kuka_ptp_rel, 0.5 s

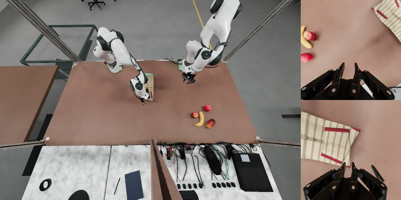R joints 54 37 -17 -102 14 136 -73, 503 -109 45, -1 0 -100, 97 26 -1, 26. L joints -40 -25 17 -147 9 123 15, 374 384 243, 0 0 -100, -70 -72 0, 39. Camera 877 -12 1040, -35 1 -94, 1 100 0

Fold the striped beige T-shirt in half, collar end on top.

R: PTP_REL {A1 0.00, A2 1.37, A3 0.02, A4 0.07, A5 0.84, A6 1.18, A7 0.47}
R: GRIP(25.5)
L: GRIP(38.1)
